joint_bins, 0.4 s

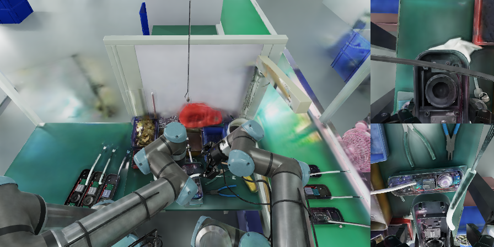R joints 69 -115 132 -94 -60 -115, 319 -51 203, -1 54 -84, -100 0 1, 88. L joints 41 -106 132 -116 -90 38, 319 48 149, -1 0 -100, 100 6 -1, 73. Camera -64 24 980, 63 -1 -78, -2 -100 0

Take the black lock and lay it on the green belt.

128 128 128 128 128 128 255 127 130 126 129 128 128 144
